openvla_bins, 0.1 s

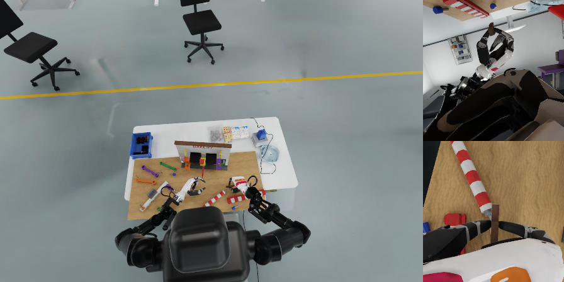R 115 293 1228, -54 47 70, -22 -88 42, 7, tips -24 129 186, -25 160 192, -32 130 140, -50 131 137, -69 135 136. L -40 262 1138, 99 3 10, 1 -97 26, 28, tips 25 124 190, 26 172 195, 33 132 138, 50 134 137, 68 137 134. Camera 1314, 0 -49 -87

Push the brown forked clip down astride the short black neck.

115 124 117 123 112 142 0 128 128 128 128 128 128 128 128 128 128 128 128 128 128 128 125 127 125 121 144 118 66 128 128 128 128 128 128 128 128 128 128 128 128 128 128 128
